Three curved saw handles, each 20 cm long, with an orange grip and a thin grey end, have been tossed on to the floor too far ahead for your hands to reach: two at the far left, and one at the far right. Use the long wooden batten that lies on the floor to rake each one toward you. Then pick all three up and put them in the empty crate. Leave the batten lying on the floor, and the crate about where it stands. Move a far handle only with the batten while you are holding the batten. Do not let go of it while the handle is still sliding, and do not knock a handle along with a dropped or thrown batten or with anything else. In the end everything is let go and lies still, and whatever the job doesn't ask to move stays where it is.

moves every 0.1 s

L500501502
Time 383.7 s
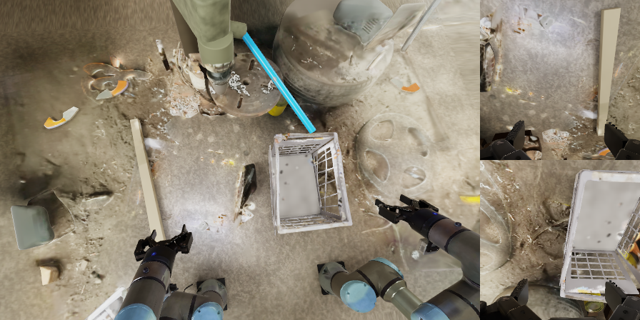C578 R631674258492587549401500484087 L450676233494587548401501485087

L499503509
L498507520501499500500
L496512532502499500500
L493517541502499499500
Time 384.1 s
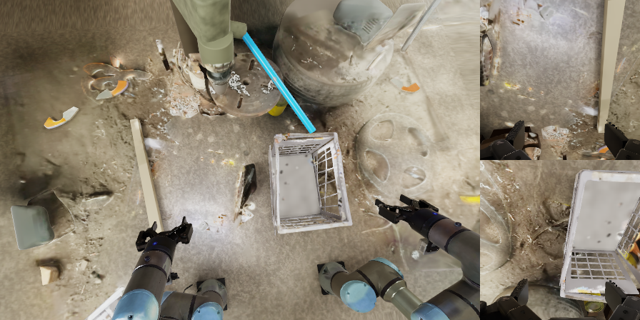C578 R631674258492587549401500484087 L449679241493587550401501484087

L489522548502499499500
L485528553503498499500
L481534556504497500500
L475541558504497500500
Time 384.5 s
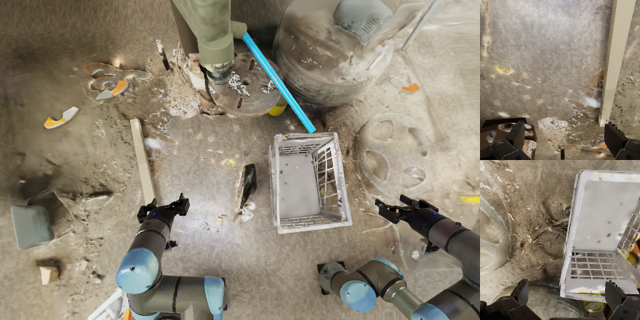C578 R631674258492587549401500484087 L444687258493585553402503482087

L469548557504497500500
L462554554504498500500
L458559548505498501500
L454562542505498501500
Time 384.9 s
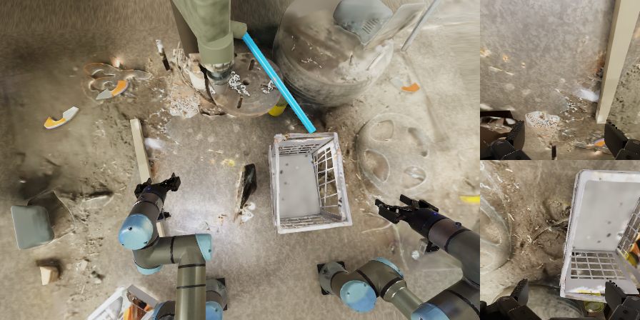C578 R631674258492587549401500484087 L429708279490581558402504479087

L451566534505497501500
L449568526505497501500
L449568517505497502500
L451567508504497503500
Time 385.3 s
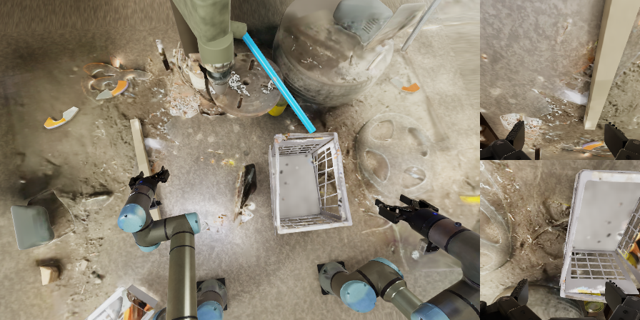C578 R631674258492587549401500484087 L411732288487577563403503475087

L454564501504497503500
L458561495504498502500
L462555491504498502500
L467549488503498502500
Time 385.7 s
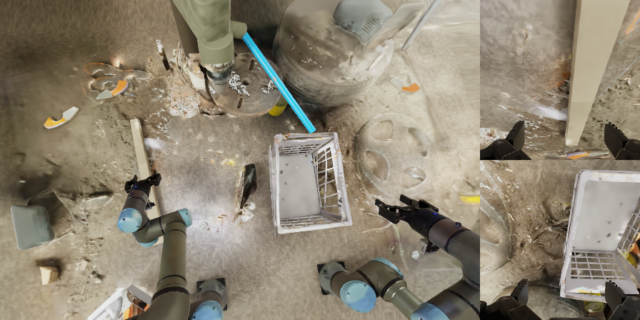C578 R631674258492587549401500484087 L397751287483573566404502473087

L473541487502498502500
L479534487502499502500
L485525490
L491516493
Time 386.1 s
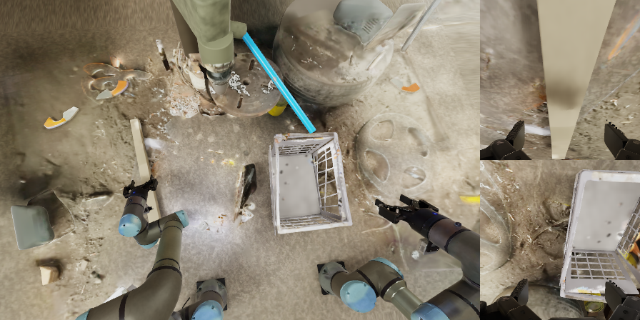C578 R631674258492587549401500484087 L388765282480571568404500471087

L496507497
L499502499
hold
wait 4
L500506500
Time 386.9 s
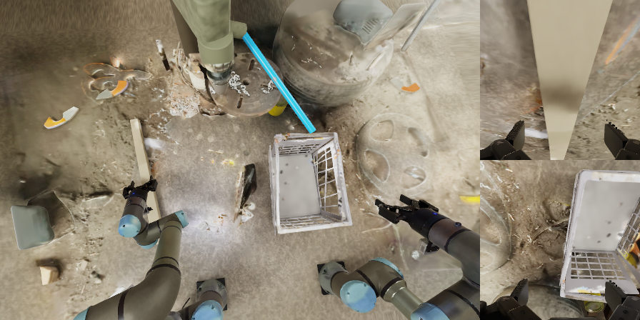C578 R631674258492587549401500484087 L388766282480571568404500471087

L500512501
L500516501
L500516501
L500515501
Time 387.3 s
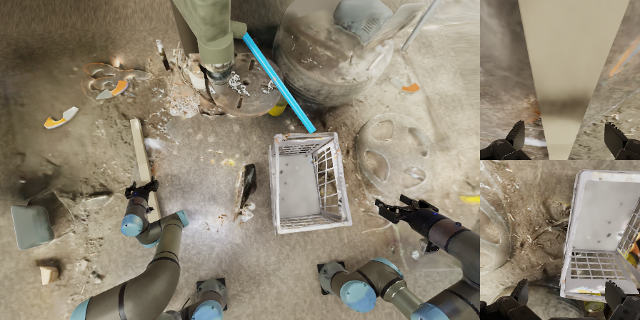C578 R631674258492587549401500484087 L388772282480571568404500471087

L500515501
L500514502
L500512502
L500508502
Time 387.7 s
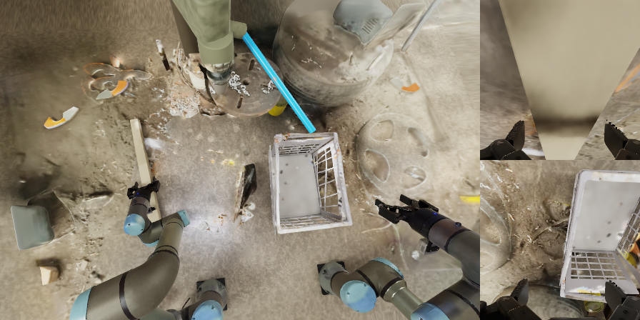C578 R631674258492587549401500484087 L388777282480571568404500471087

L500506501
L500502501501500500460
L500500501501500500460
L500498501501500500460
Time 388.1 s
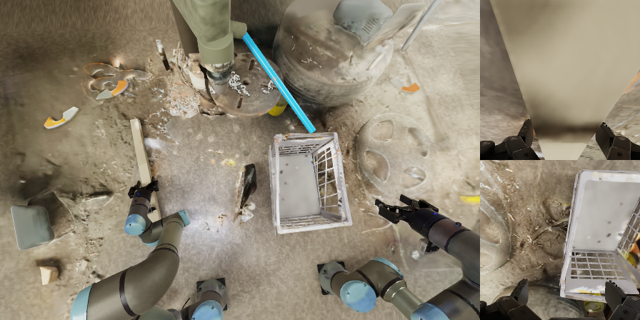C578 R631674258492587549401500484087 L388778282480570568404500471064

L500499501500500500460
L500499501500500500460
L499500500500499500460
L499500500500499500460
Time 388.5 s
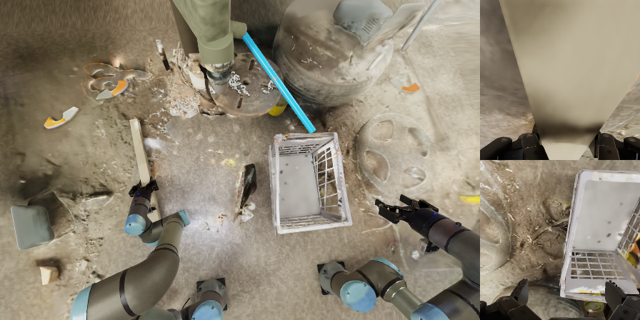C578 R631674258492587549401500484087 L388778282480570568404500471050

L499500500500499500460
L500494500
L500488500
L500482500
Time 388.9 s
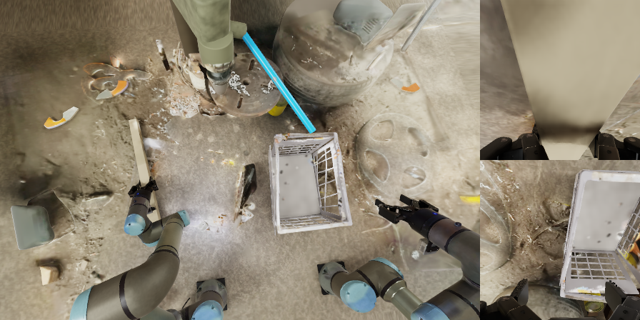C578 R631674258492587549401500484087 L388776282480571567404500471050

L500480501
L500480501
L500481502
L500487502
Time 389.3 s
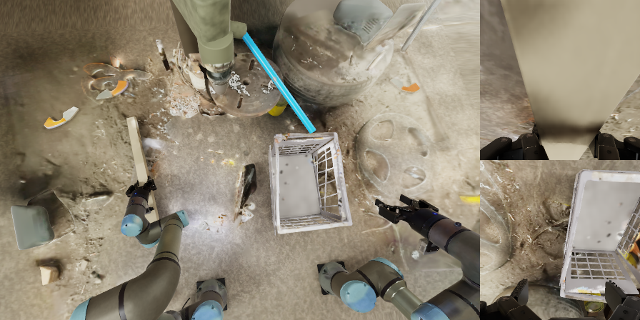C578 R631674258492587549401500484087 L388770282480571567404500471050

L500493501
L500496501
L500496501
L500496501
L500497501
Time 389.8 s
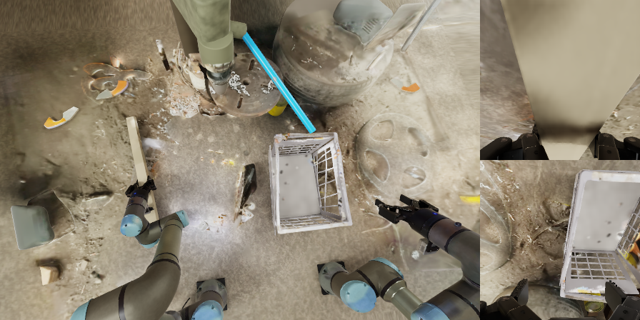C578 R631674258492587549401500484087 L388769282479571568404500471050

L500497501
L500498501
hold
hold
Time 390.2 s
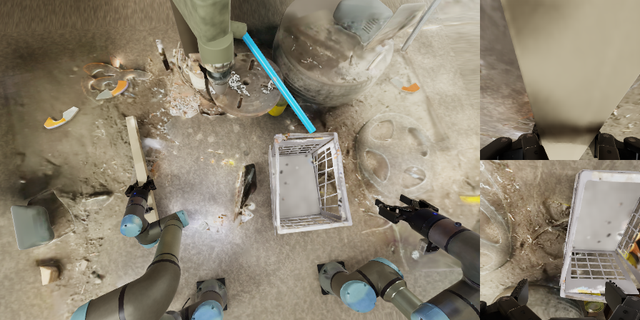C578 R631674258492587549401500484087 L388769282479570568404500471050

hold
L499499506
L494496520
L487492540501499501490
L480488558502498501490
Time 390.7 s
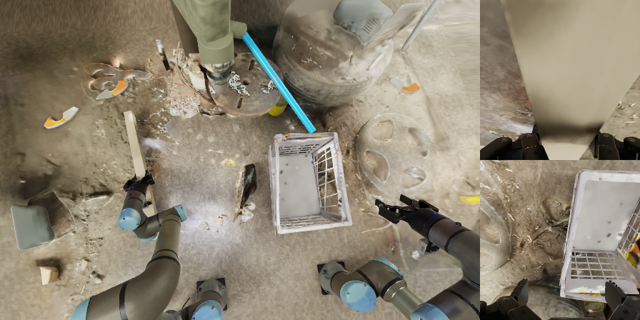C578 R631674258492587549401500484087 L385766291479570568405500470050

L478483571503497501490
L477478579503497501490
L479476581503497501490
L480473578503497501490
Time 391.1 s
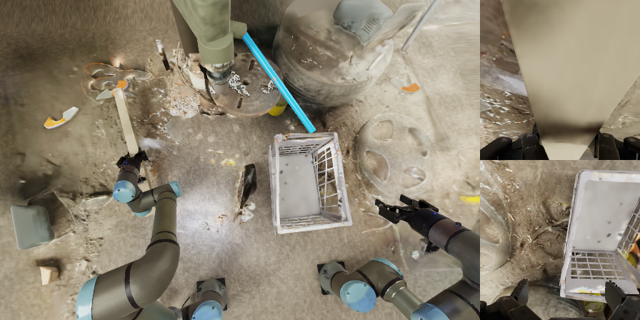C578 R631674258492587549401500484087 L377759316475567570406500467050

L484473571504497501490
L487475560503498501490
L492481546502498500490
L495488528
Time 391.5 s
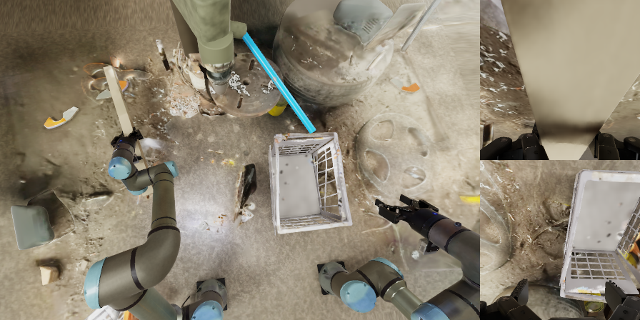C578 R631674258492587549401500484087 L372749340473564572407501464050

L498496512
L499500503
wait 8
L499501503
L498503512
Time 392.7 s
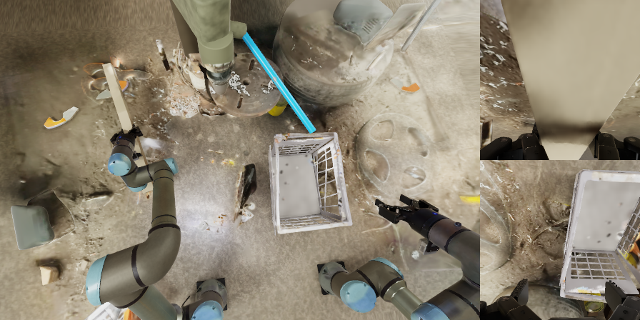C578 R631674258492587549401500484087 L371749343472564572407501464050

L496506525500499500490
L496509537499498499490
L496511546498497499490
L497513552497497499490
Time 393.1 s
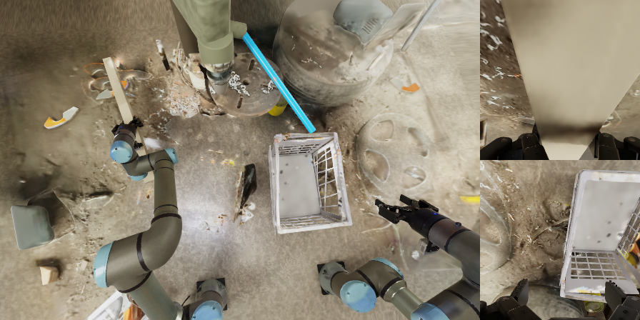C578 R631674258492587549401500484087 L370751354471565571408501462050

L498515555497497499490
L500518554497497499490
L502519551498497499490
L504519547498496499490
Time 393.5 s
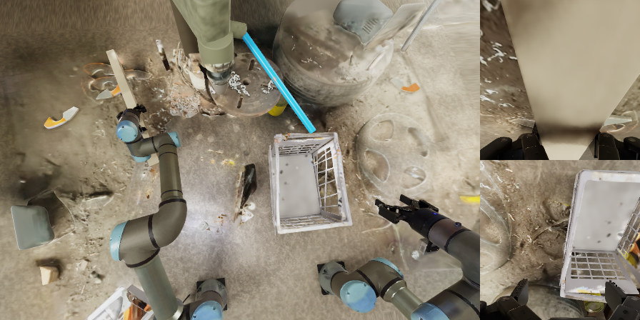C578 R631674258492587549401500484087 L369758376469568567410501457050

L506518542498496499490
L508517535497497499490
L508516527498498499490
L507513520498498500490
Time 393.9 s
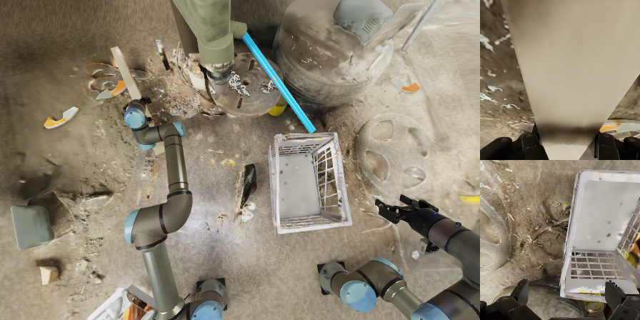C578 R631674258492587549401500484087 L372764388468570563411501454050

L506510514
L505506509
L502503504
hold
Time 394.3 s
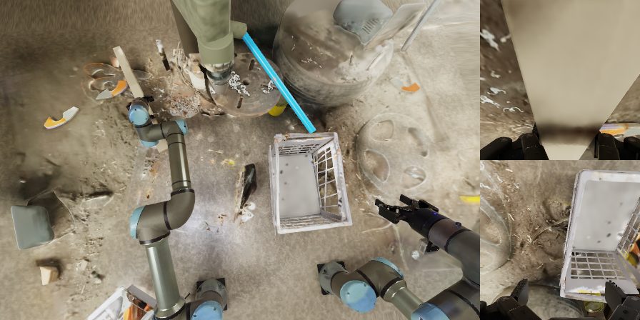C578 R631674258492587549401500484087 L373766391467571563412500453050

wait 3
L500506499
L500512499499499499490
L500517500
L500518500
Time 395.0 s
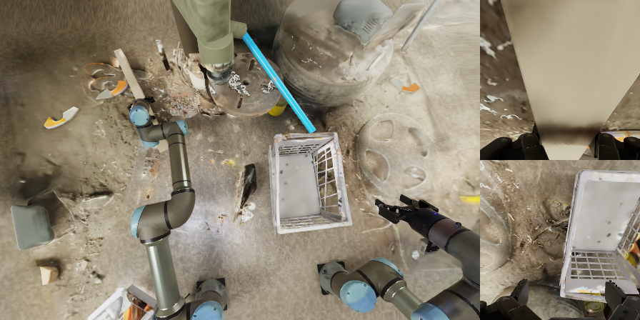C578 R631674258492587549401500484087 L373771391467571562412500452050

L500516500
L500516500
L500517500
L499511500499498500490
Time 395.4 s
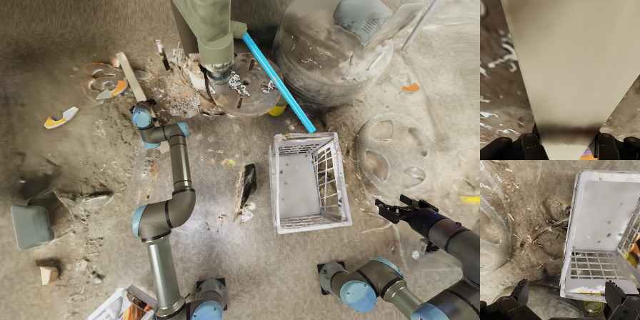C578 R631674258492587549401500484087 L373776391467572561412500452050

L498503500499496500490
L499500498499493500490
L501500496500492500490
L504500492500490500490
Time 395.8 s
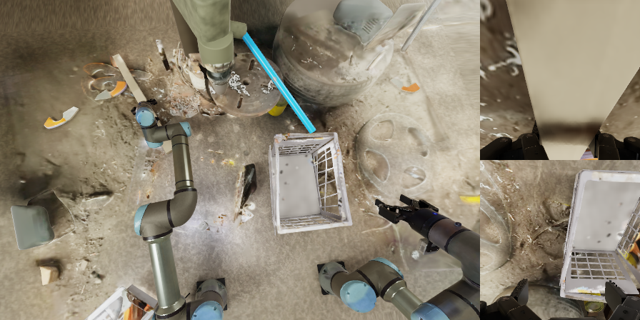C578 R631674258492587549401500484087 L373778390462572558417500445050

L505496490501489500490
L508497488500490500490
L508497487500491500490
L509497487500493500490
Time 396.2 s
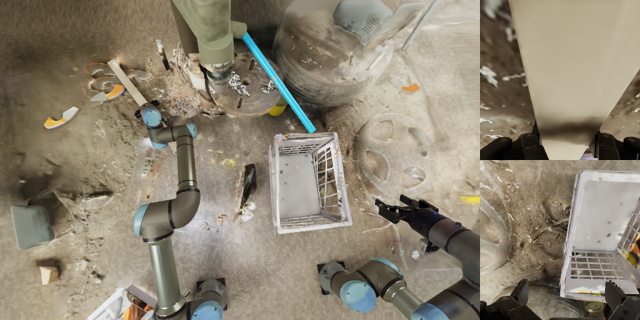C578 R631674258492587549401500484087 L375778386455572552424499435050

L508496487501493500490
L509497487501493500490
L509497487500493500490
L509497487500494500490
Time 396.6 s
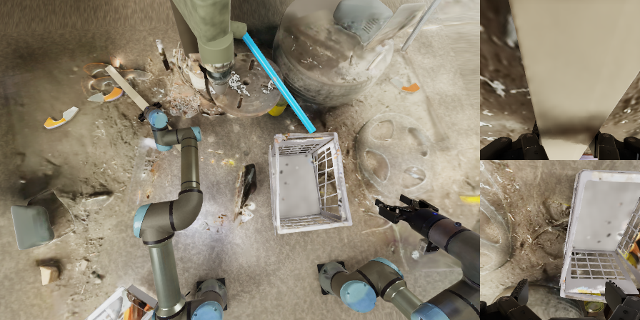C578 R631674258492587549401500484087 L379778381451572548430500429050

L508497488500495500490
L508497487501495500490
L508496487500494500490
L509497487500494500490
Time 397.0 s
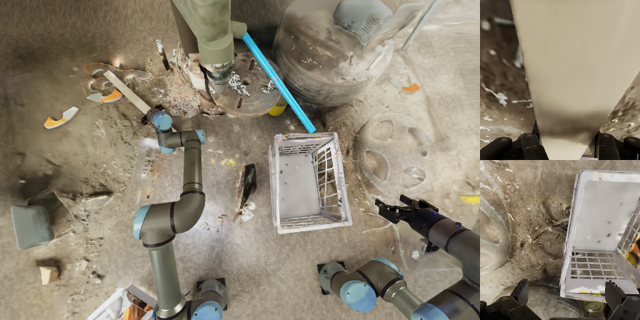C578 R631674258492587549401500484087 L382777376447572545435500424050

L508497487500495500490
L508497487500495500490
L508496487500495500490
L509497487500494500490
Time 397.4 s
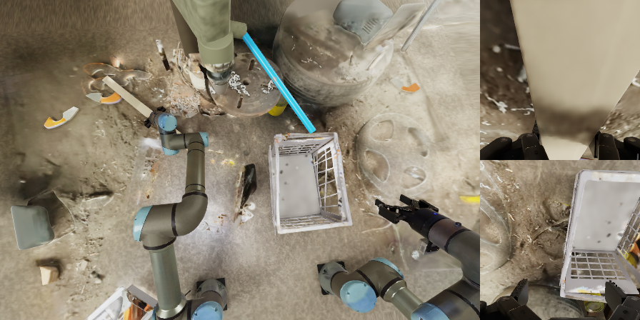C578 R631674258492587549401500484087 L385777371445572541440500420050

L508498487501495500490
L505497491501497500490
L504497493500497500490
L505497492500497500490
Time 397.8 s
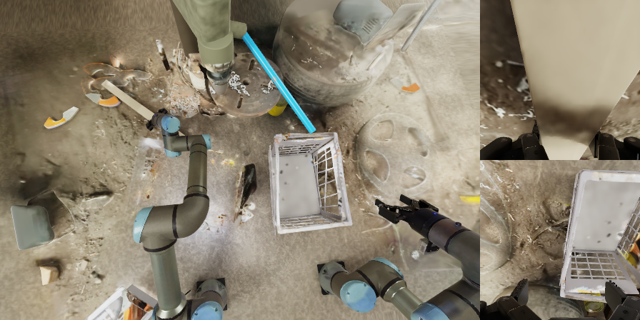C578 R631674258492587549401500484087 L387777368443572539444500417050

L505496495
L503495499500501500490
L502489503
L502485503500502500490
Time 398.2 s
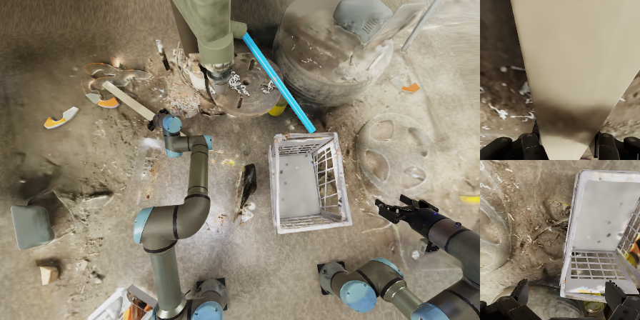C578 R631674258492587549401500484087 L388776368443573538444500417050

L501480502
L501479503501501501490
L501480502
L501480503
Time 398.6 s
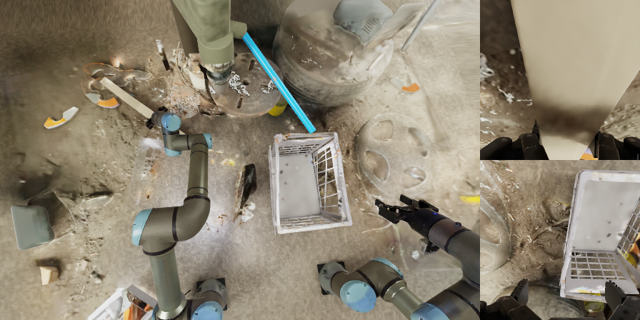C578 R631674258492587549401500484087 L388771368443572539443500418050

L501485502
L501490501
L501496500
L500497500
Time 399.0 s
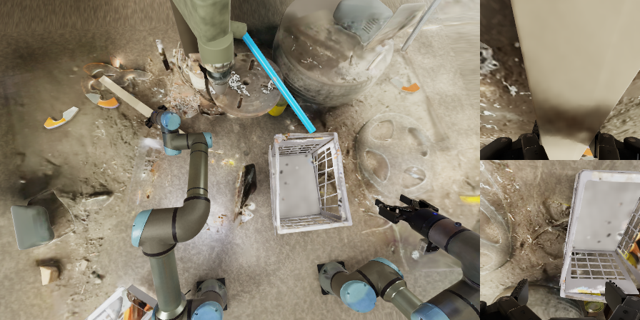C578 R631674258492587549401500484087 L389768369443572539443500418050

L500497500
L500497500
L500497500
hold
hold
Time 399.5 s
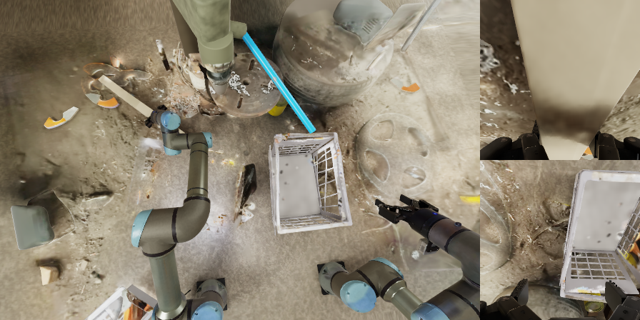C578 R631674258492587549401500484087 L389767369443572540443500418050

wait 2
L477497496500502500490
L427490486501505502490
L381483472503508504490
L387484470503506505490
